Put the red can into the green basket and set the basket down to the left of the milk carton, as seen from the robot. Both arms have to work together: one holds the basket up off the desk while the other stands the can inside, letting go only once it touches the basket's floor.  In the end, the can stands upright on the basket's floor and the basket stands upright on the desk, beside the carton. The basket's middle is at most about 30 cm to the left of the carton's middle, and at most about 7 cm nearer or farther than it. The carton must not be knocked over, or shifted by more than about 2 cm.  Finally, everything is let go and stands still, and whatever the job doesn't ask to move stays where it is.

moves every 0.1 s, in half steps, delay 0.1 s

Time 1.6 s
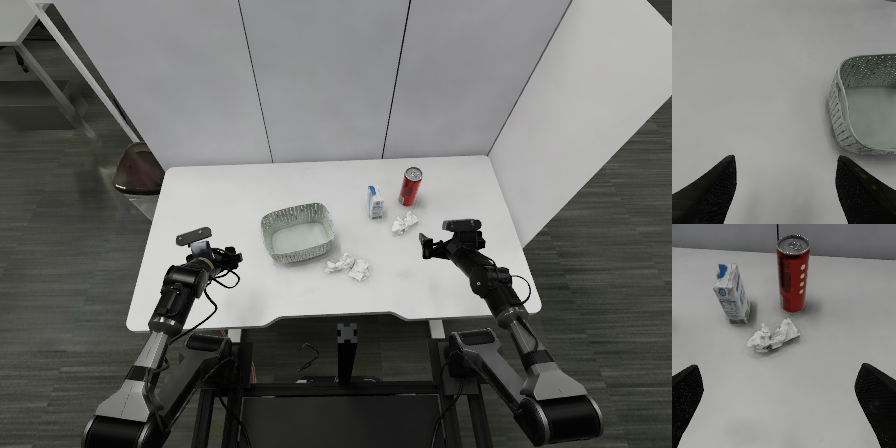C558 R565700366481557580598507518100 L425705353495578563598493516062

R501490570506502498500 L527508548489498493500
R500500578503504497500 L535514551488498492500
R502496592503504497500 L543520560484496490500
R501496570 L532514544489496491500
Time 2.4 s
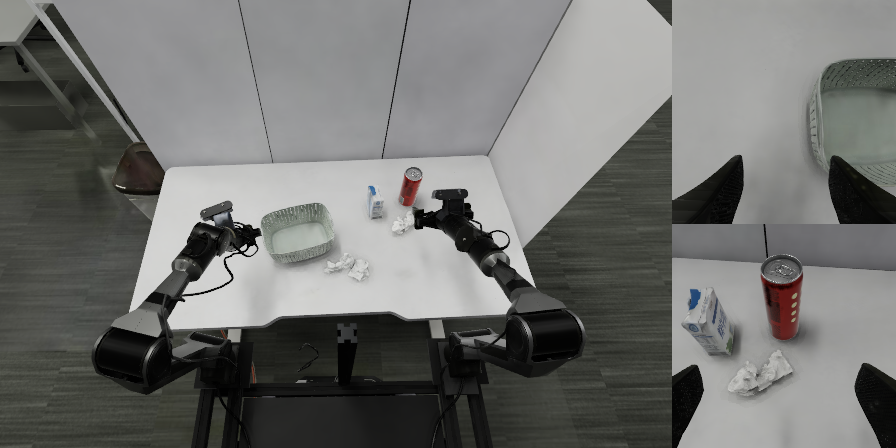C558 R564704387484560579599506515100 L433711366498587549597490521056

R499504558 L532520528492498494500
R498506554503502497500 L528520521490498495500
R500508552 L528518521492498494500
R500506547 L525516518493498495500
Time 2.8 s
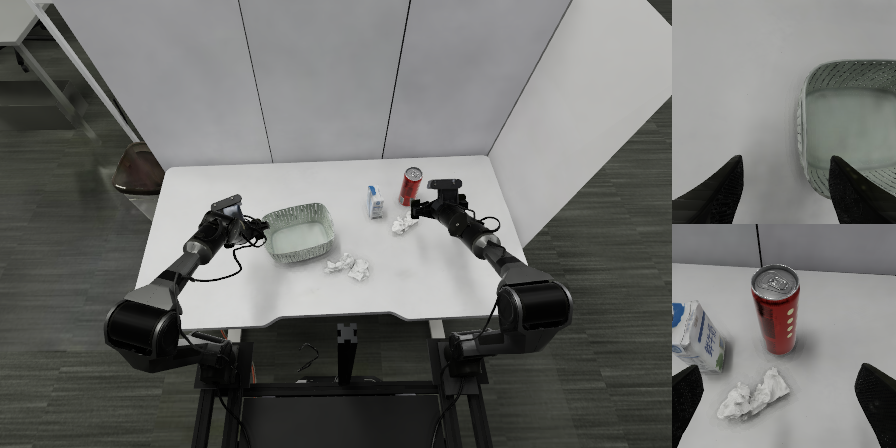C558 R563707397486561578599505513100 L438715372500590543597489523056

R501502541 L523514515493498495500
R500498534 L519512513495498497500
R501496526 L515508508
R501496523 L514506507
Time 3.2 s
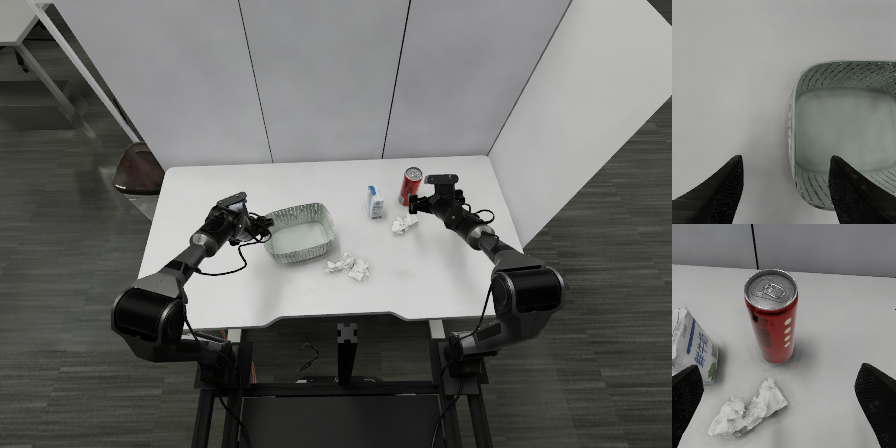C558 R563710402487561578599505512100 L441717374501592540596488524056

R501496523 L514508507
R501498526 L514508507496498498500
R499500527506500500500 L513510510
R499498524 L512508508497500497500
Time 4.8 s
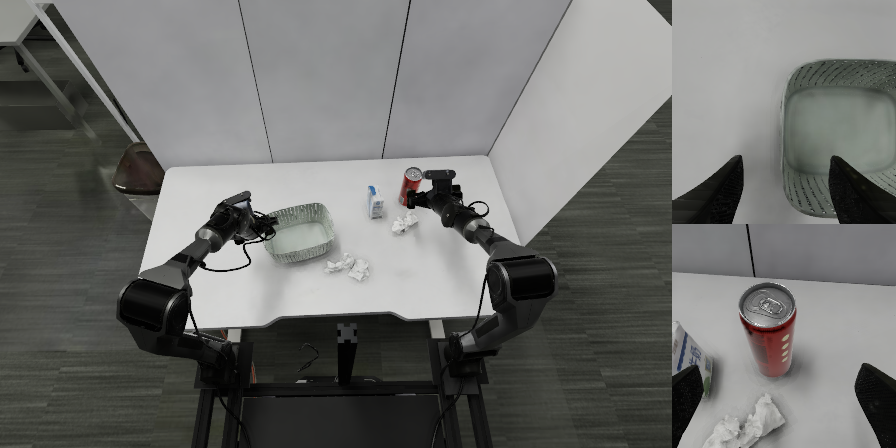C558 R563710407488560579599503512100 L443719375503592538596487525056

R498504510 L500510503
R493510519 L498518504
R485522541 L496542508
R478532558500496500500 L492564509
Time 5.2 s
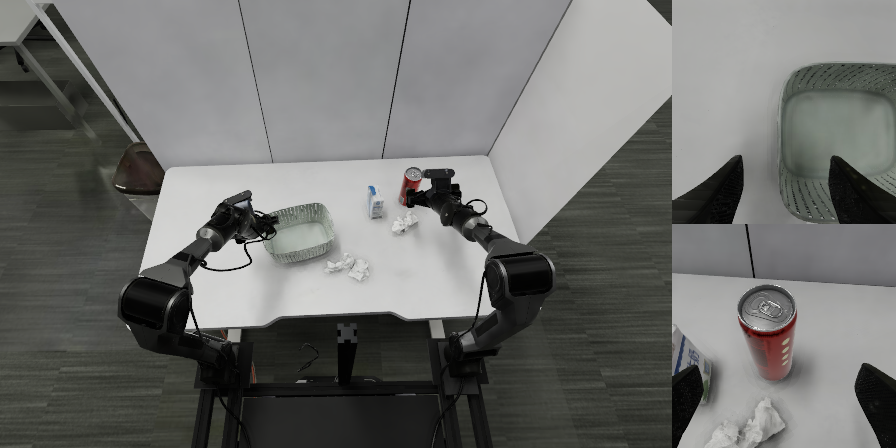C558 R563712409488560579599504512100 L444720376503592539596486525056

R476538565 L491574511
R479538562 L492572512
R484534553 L492560512498500501500
R487530547 L492554512
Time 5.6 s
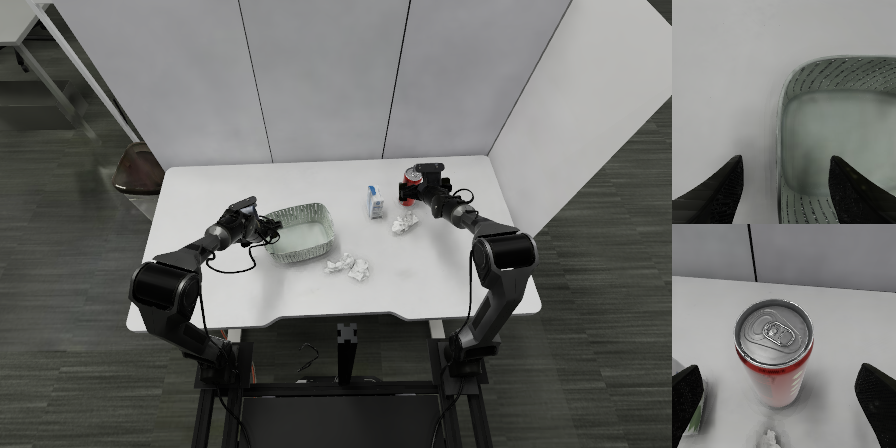C558 R559718420488561578599503513100 L445731379504592539596486524056

R491524536 L492544509
R492518531 L491536505
R494512521 L488526502
R496508514 L489520499
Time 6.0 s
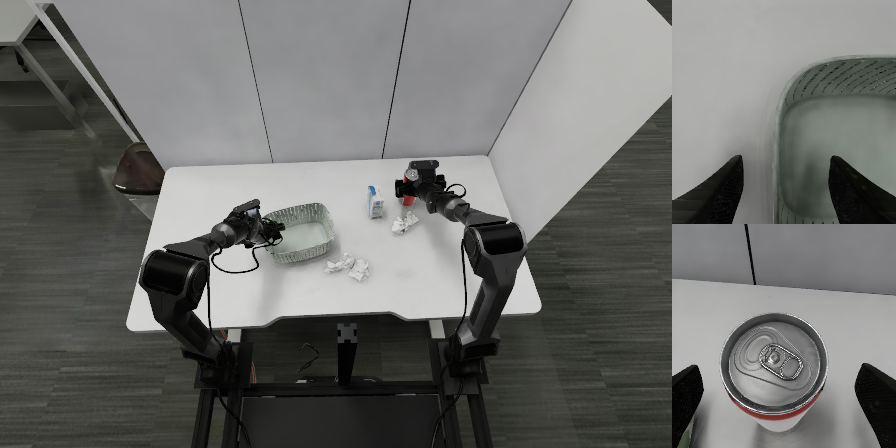C558 R558723426488561578599503513100 L445737381505592539596485523056

R498502507500498500460 L488514495497500503460
R497500503500498500460 L488510495497500503460
R498498501500498500460 L489506493497498503460
R502498499500500500460 L489506493497498503480
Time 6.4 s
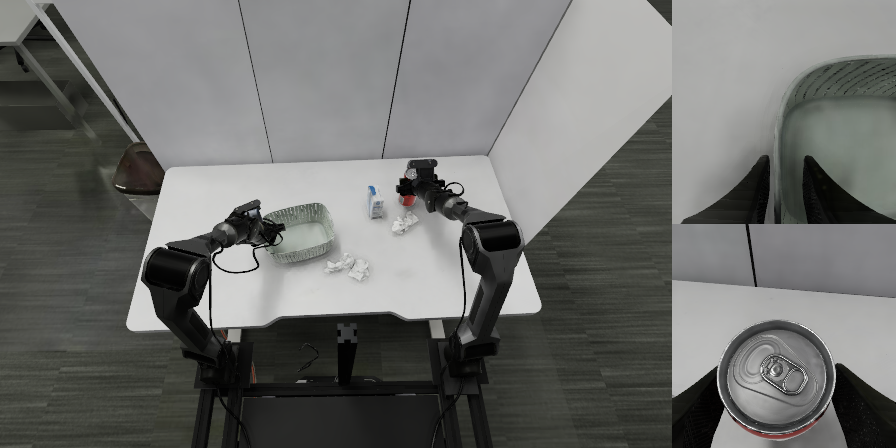C558 R557724427487560579599503514061 L445738382504592539596486523012

R502500499500500500460 L489504493
R502498499500500500460 L489504493
R502498499500502500460 L491502492
L492502494
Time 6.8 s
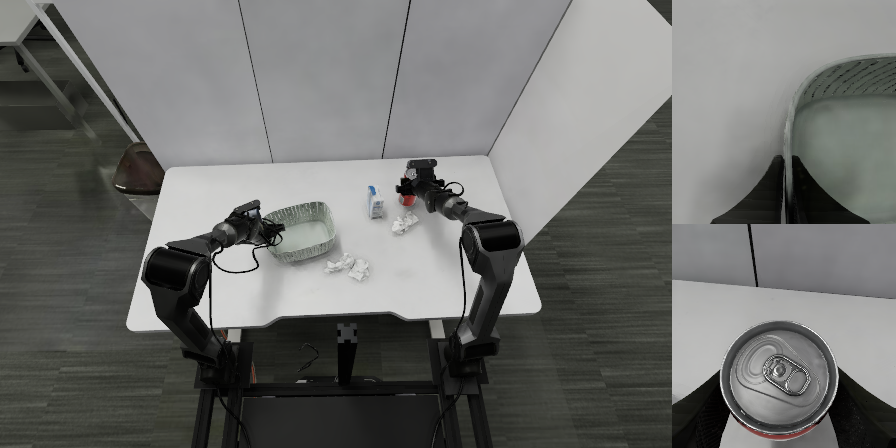C558 R557724427487560579599503514057 L445738382504592538596486523003

R502486499 L495490494
R502474499 L495478494
R502452499 L498454494
R499430498 L500432500
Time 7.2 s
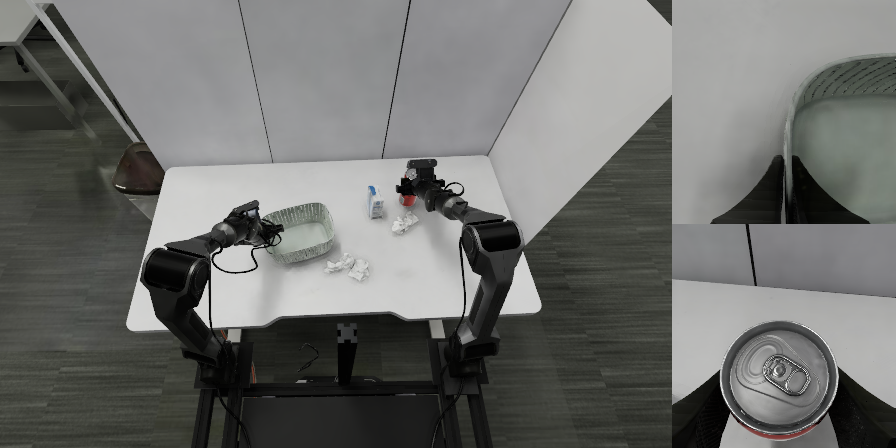C558 R557724427487562578599503514057 L444738380503593536596488524003

R497414503 L505422509506500498498
R499400511508500501490 L507422512507502496498
R502414514513502502490 L509444511506500495498
R502434512513502500490 L508464509505500496498
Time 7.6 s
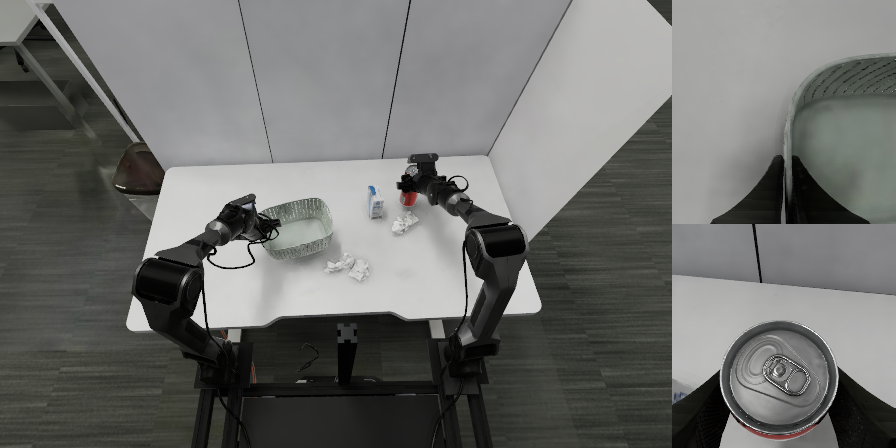C558 R557718426486565574599504515057 L443729380502594535596489524003

R501450510511500501490 L508476509505500496498
R499458508511502501490 L509480511506500498498
R499456511511500501490 L507480512507500496498
R498454513513500502490 L509480514507502496498
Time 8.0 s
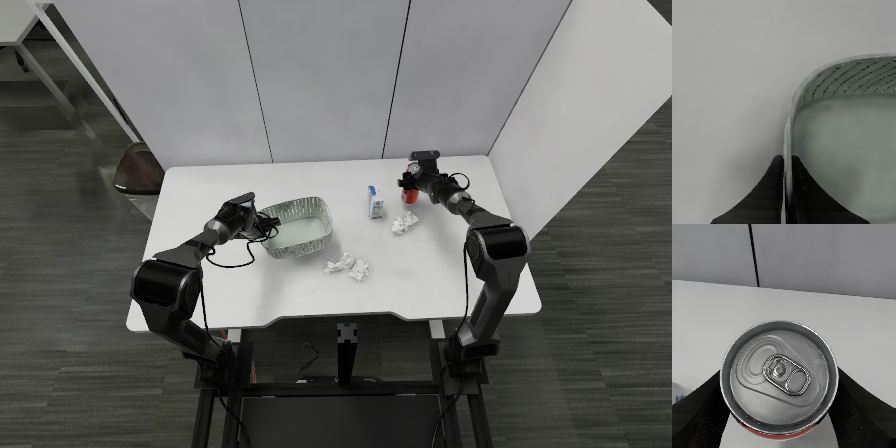C558 R558716426487565575599504514057 L443728379502594535596489524003

R499460511511500501490 L506482510506502498498
R498472507508500501490 L506488508
R498484504 L505494503
R500494503
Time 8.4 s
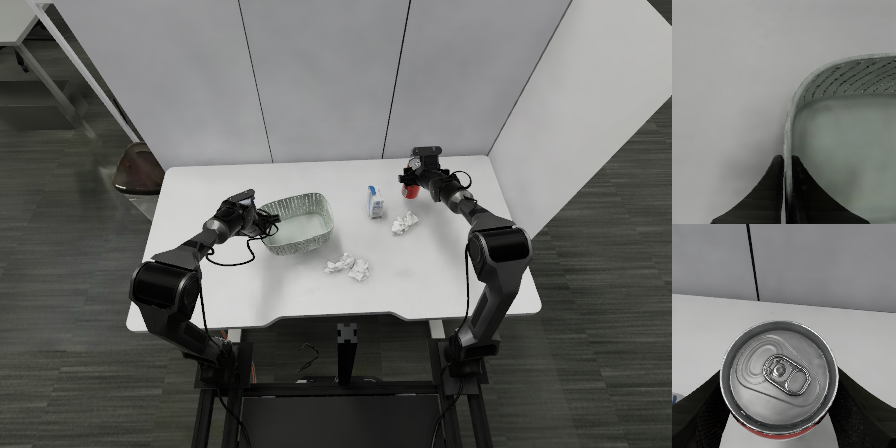C558 R558712427487562577599503514057 L443725381503593537596488524003

R497496503
R497496503
hold
hold
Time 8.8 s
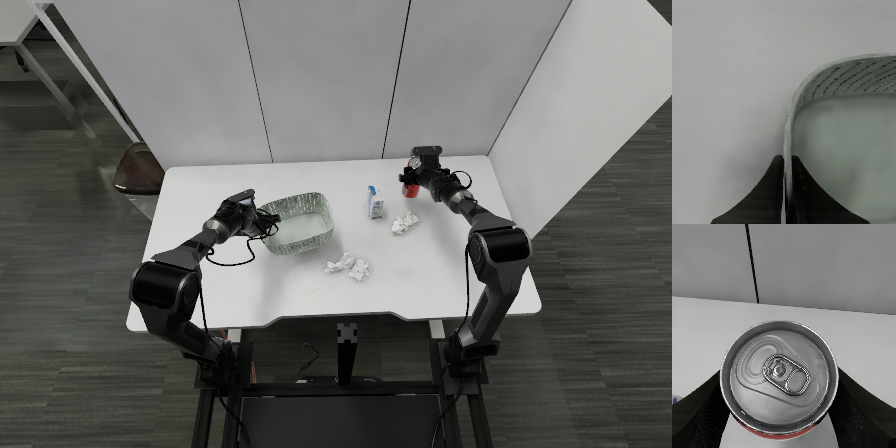C558 R558711427487562578599503513057 L443725381503593537596488524003

hold
hold
R497488500 L500500500
R497476500 L500498500
R486452496500496500490 L501496504
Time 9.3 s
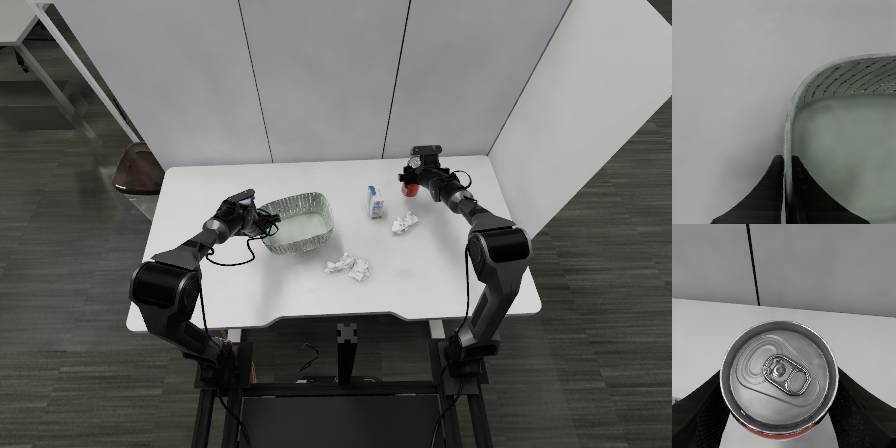C558 R557710428487561578599503514057 L443725381503593537596488524003

R474436491497494500490 L502494509500502500498
R471444488496492501490 L502496509
R460448484494490500490 L503502516497508500498
R450454482494488500490 L504506523496512501498
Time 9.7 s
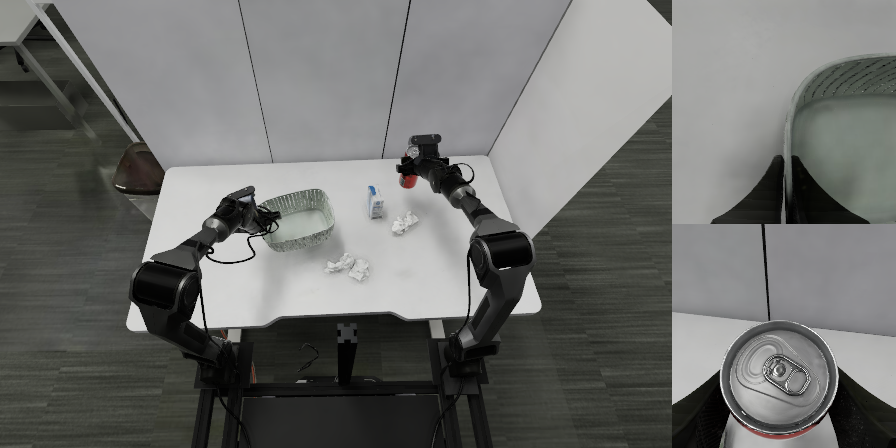C558 R553699428484559579598503517057 L444723383504592539597486522003

R442454478493486498490 L506510529496514501498
R437452478494484500490 L505512537496516501498
R435450479494484500490 L508512543496518501498
R435452479494484500490 L509512548496520501498
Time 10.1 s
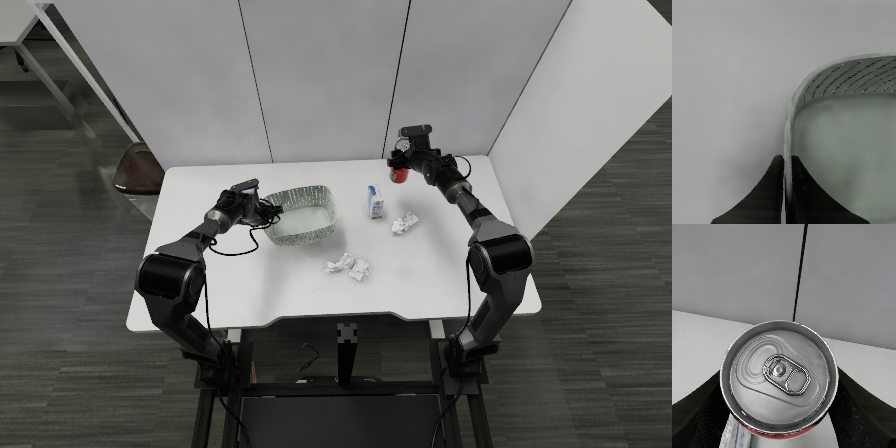C558 R544689426478559577597503525057 L446722389507592539598486514003

R431458477494484500490 L511512551494522502498
R427464475494484500490 L511514551494522502498
R426468474494484500490 L513514549494522502498
R421478475493482498490 L513514549496522501498
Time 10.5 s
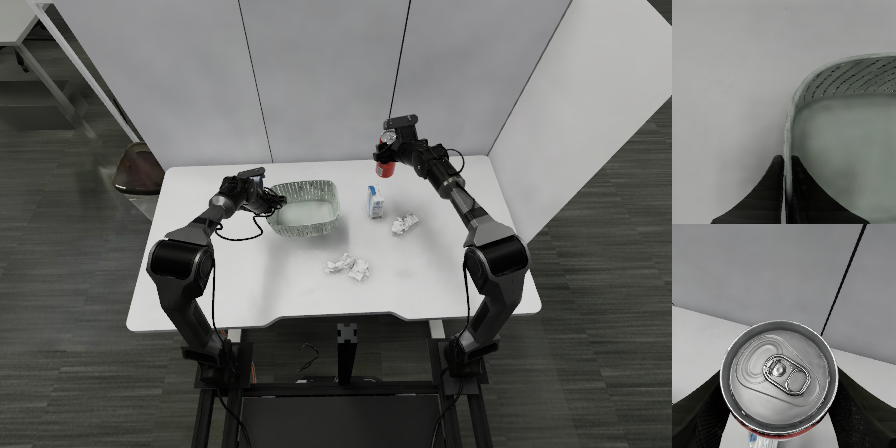C558 R532680423471559576594503534057 L449722399512592538599486502003

R420488476493482498490 L514514548496522501498
R418498477492482496490 L514514548496522501498
R417508479492482496490 L514516548494522502498
R415514477492482496490 L514516548493522501498
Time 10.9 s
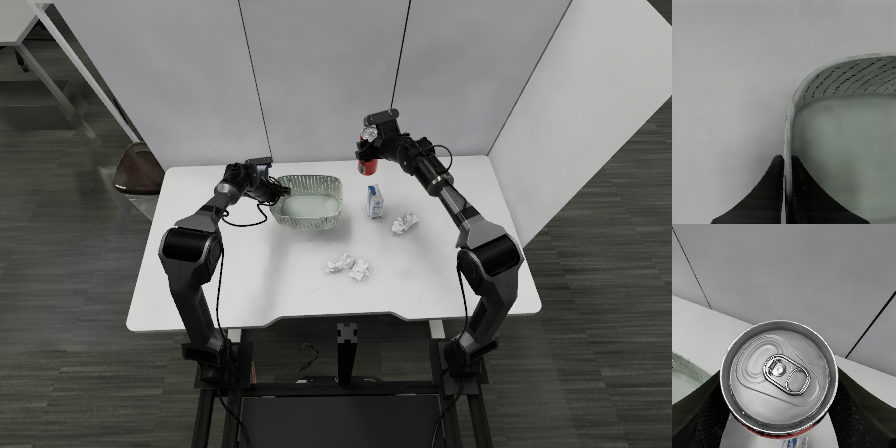C558 R518674420463558573590503543057 L452723408516592536599487490003

R415516477492482496490 L516516547493520501498
R415520477492482496490 L512516539494518500498
R414524478493482498490 L511516532496516501498
R414526478493484498490 L510514528496514501498
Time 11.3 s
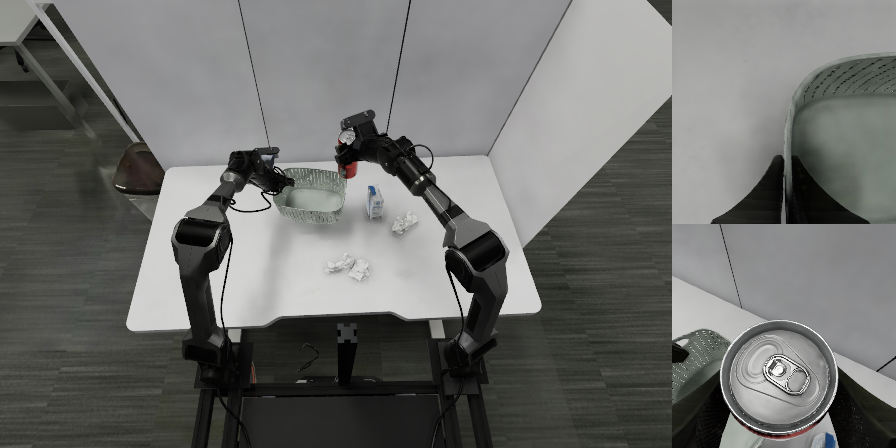C558 R503673416456559568585503552057 L455723417520592534597487479003

R422544479493484498490 L505514519494510500498
R428560480493486495490 L505514512494508500498
R436568483495488497490 L502514506493506501498
R454582489496492498490 L498516501493504501498
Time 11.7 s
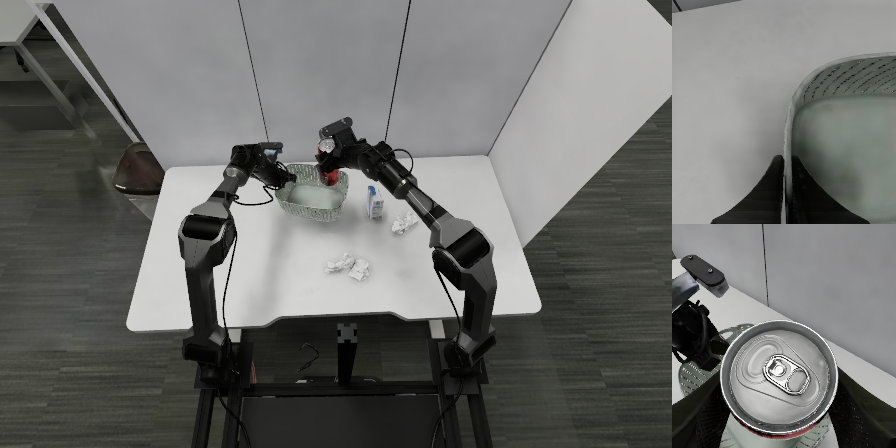C558 R490678413451560563580503560057 L456723421522592532595487473003

R474596493496496498490 L497514497
R487606498 L496514495
R494608500 L496514495
R498600501 L497514497
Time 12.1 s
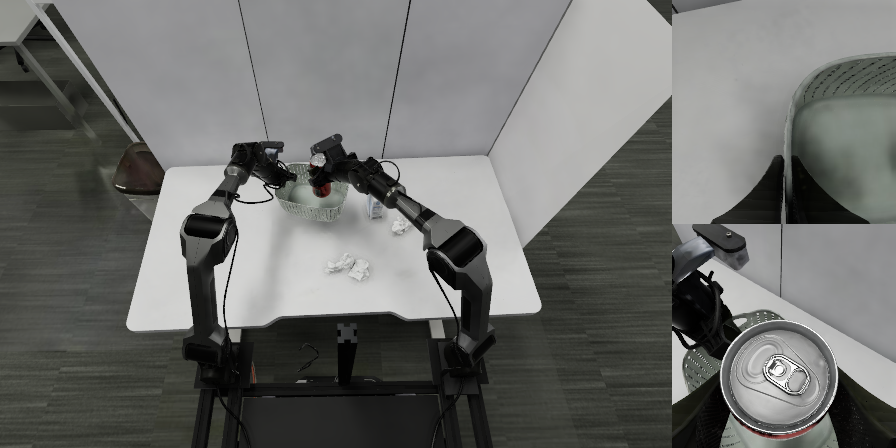C558 R486690411449560562578503562057 L456723422522592531595487472003

R500586500 L497512497
R500572500 L499508498
R502554499 L499502498
R502548499
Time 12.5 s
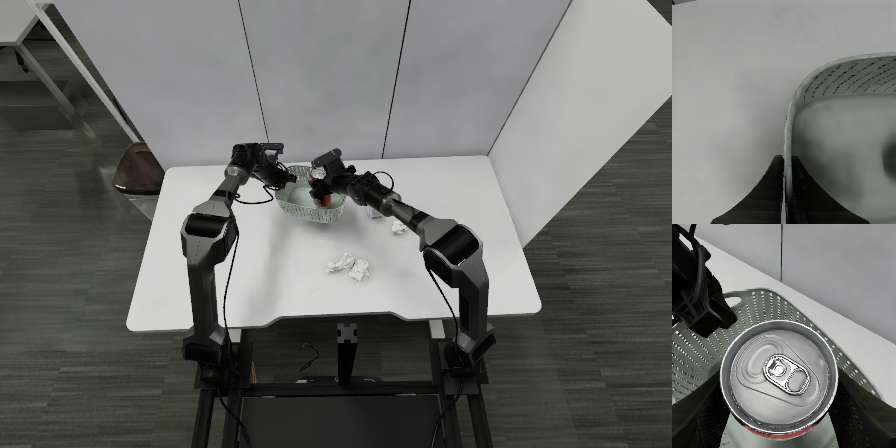C558 R485702411449560561578503562057 L456725421522593529595486472003

R504546499
R504544499
R503544497
R506542498
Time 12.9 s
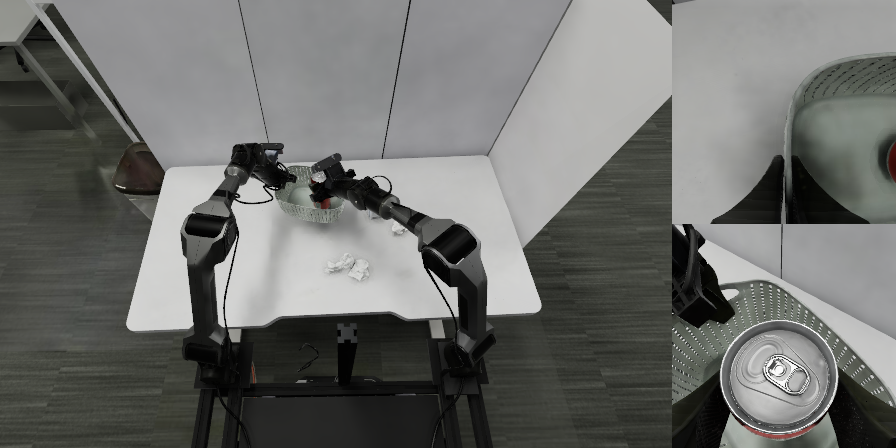C558 R485706411449559562578503562057 L456725421522593529595486472003

R506540498
R506540498
R506538498
R506534498
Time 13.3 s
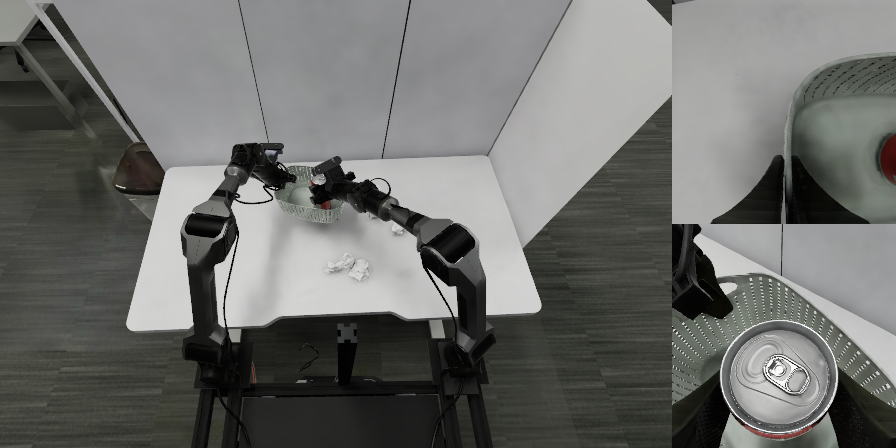C558 R485708411448559562578503562057 L456725421522593529595486472003

R507534496493500495490
R507534496493500495490
R507534496493500495490
R509534495493500495490
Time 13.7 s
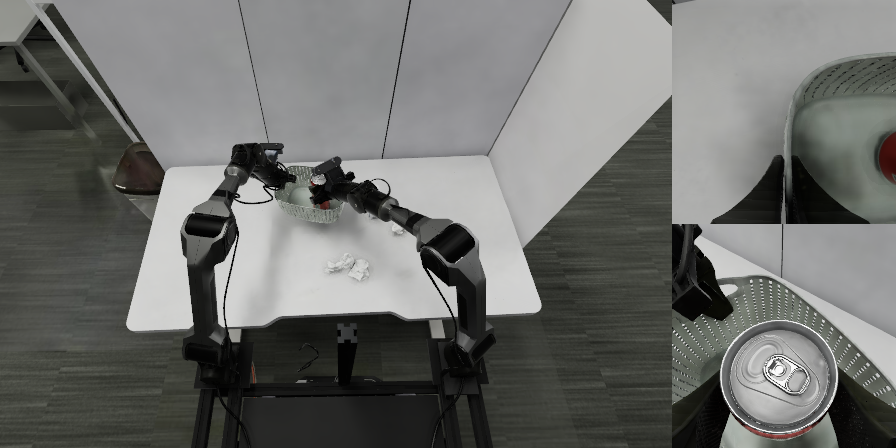C558 R485708411448558562578503562057 L456725421522593529595486472003

R507532496493500495490
R506530495493500495490
R506526495493500495490
R506520495496500495490 L501494502
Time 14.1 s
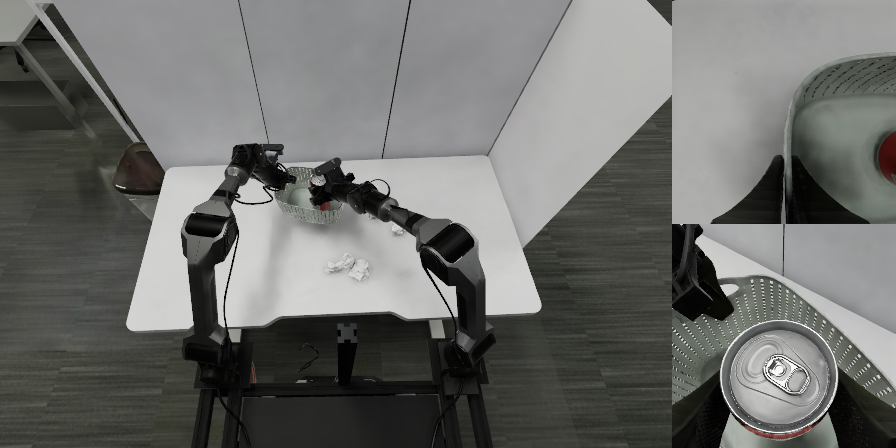C558 R485709411448559562578504562057 L456726421522593528595486472003

R506518498 L501494502
R506516498 L501494502
R505514496 L501494502
R505514496 L503492503
R503512497 L503492503
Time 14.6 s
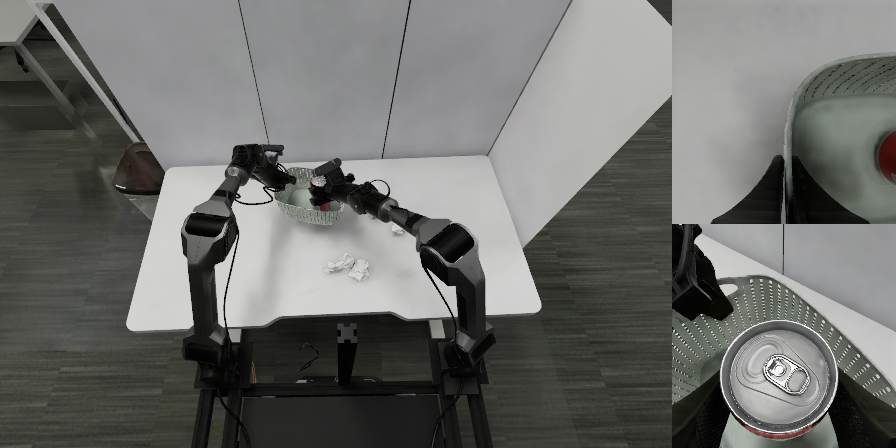C558 R485710411448559562578504562057 L456727421522593528595486472003

R503512497 L500492503
R503510497 L500492503
R503508497 L501494502
R503508497 L503494503
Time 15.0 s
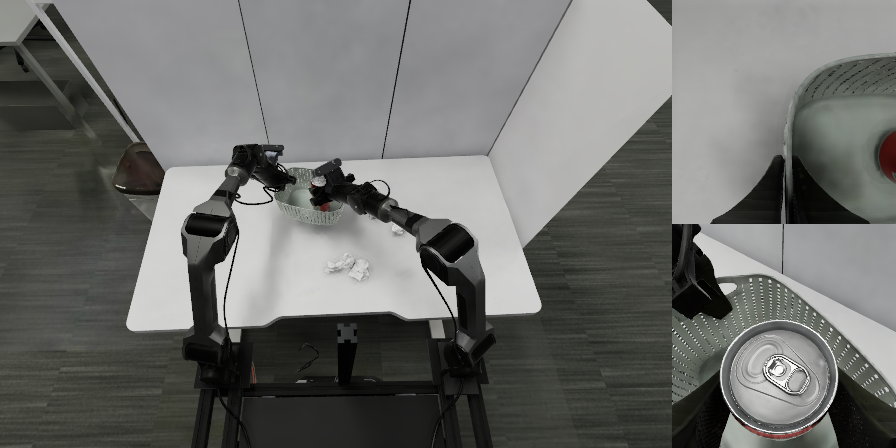C558 R485710411448559562578504562057 L456727421522594528595487472003

R502508499 L503494503
R502508499 L501494502
R502506499 L500494503
R502506499 L500494503
R502506499 L501496502
R502506499 L501496502
R502506499 L501496502
R502506499499500498524 L500496503
R502504499499500498524 L501496502
R502504499497500500519 L501496502
R495478507504502507500
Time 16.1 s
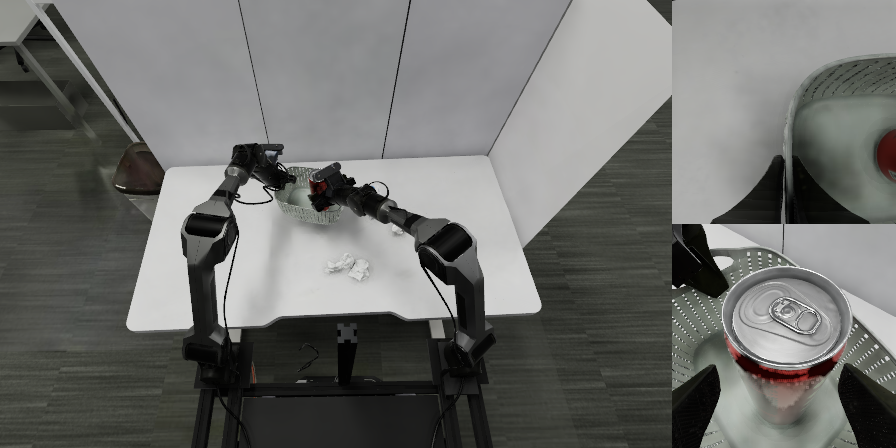C558 R486715409450563559578502563078 L456726421522593529595486472003

R492466509506502510500 L500504500
R492468509505504509500 L500504500
R494468508505502509500 L500504500
R498464501505502509500 L500504500
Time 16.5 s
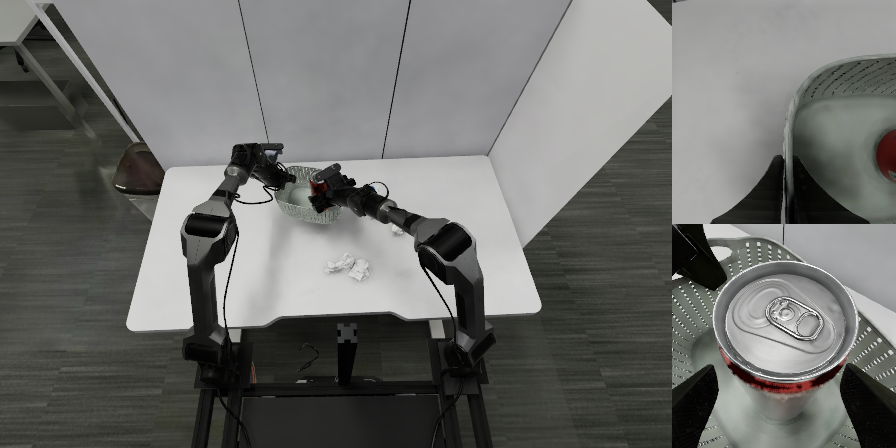C558 R486715409450564559578503563080 L456725421522593529595486472003

R503462495507500505500 L500504500
R516450479 L500504500
R527444464 L502504499
R537430453 L502504499
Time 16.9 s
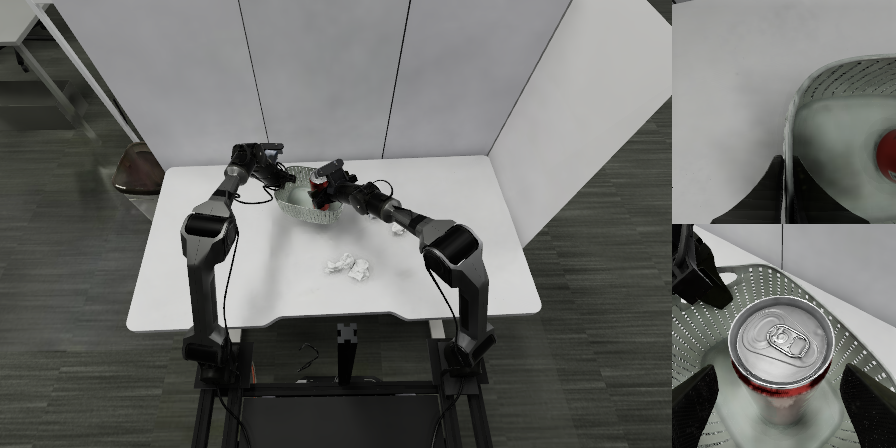C558 R487707409448560561578504562080 L456725421522593529595487472003

R541422447 L500504500
R537428451496498495500 L500504500
R530438459496498495500 L499504498
R520470470495498494500 L502504499
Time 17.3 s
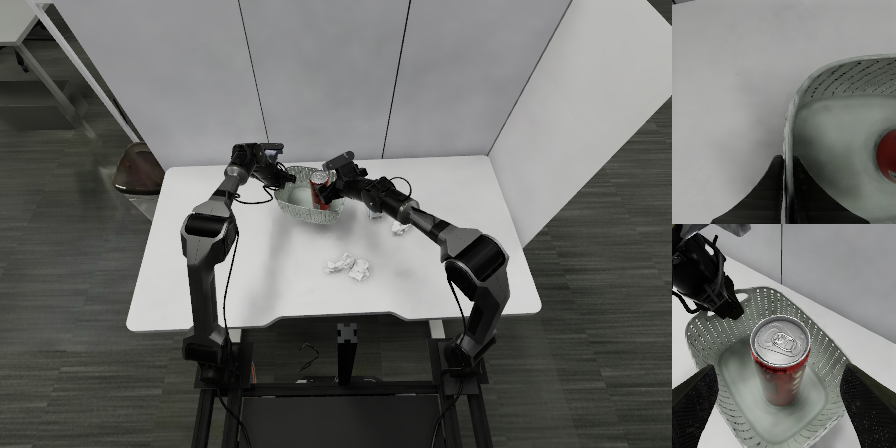C558 R493692402448558562578504562080 L456725421522593529595487472003

R510494484496500495500 L500504500
R504504492
R500504494
R499504493
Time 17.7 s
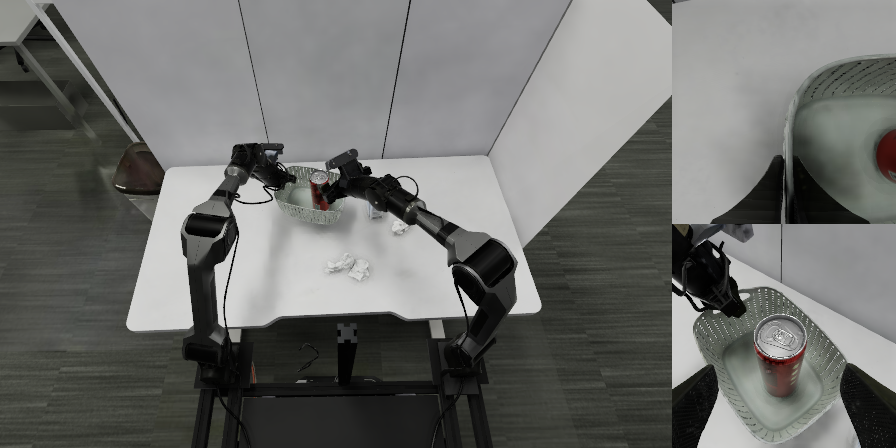C558 R495689400448559562578504562080 L456726421522593529595487472003

R499504493
R500504494
R500502497
R500502497
